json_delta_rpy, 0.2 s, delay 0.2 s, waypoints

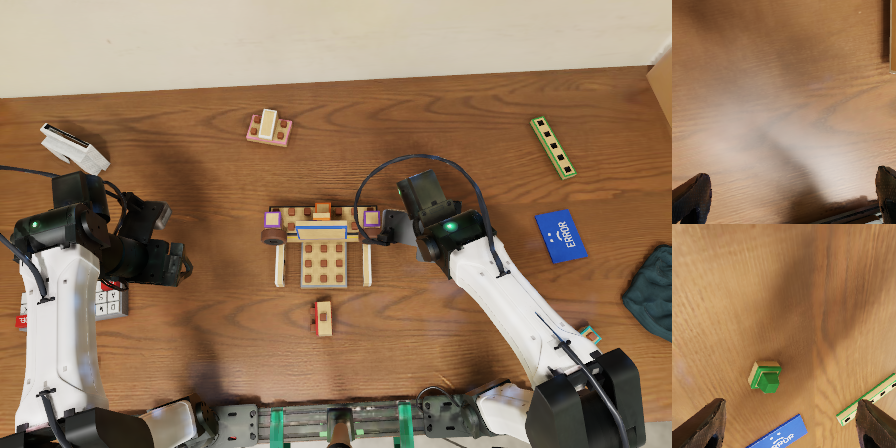R 326 -197 137, 41 -23 -88, 89 -12 45, 61. L 257 283 188, 12 -18 -98, -16 -97 17, 81. Camera 48 -5 911, 35 0 -94, -4 -100 -1

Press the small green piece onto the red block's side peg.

{"right": {"position": {"x": 13.4, "y": -21.1, "z": 2.9}, "rotation": {"roll": 1.2, "pitch": 4.0, "yaw": -5.1}, "grip": 0.66}, "left": {"position": {"x": 1.2, "y": 13.2, "z": 0.7}, "rotation": {"roll": -2.2, "pitch": 0.6, "yaw": 1.9}}}
